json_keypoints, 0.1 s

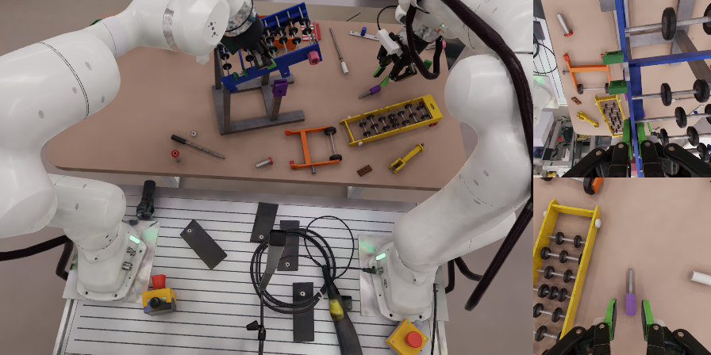R 496 -331 70, -23 39 -89, 86 50 0, 30. L 368 -3 265, 13 -41 -91, 96 27 1, 5. Camera -258 -27 1010, 40 1 -92, 6 -100 1
{"right": {"points": [522.9, -377.9, 177.4, 474.2, -343.5, 70.3, 517.2, -318.4, 70.3]}, "left": {"points": [352.4, 45.2, 373.7, 379.8, 0.0, 265.3, 355.5, -6.9, 264.9]}}

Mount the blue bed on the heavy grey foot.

{"right": {"points": [523.0, -377.9, 177.3, 474.2, -343.6, 70.2, 517.3, -318.5, 70.2]}, "left": {"points": [348.6, 51.1, 372.0, 374.5, 5.2, 263.7, 355.1, -0.2, 263.3]}}
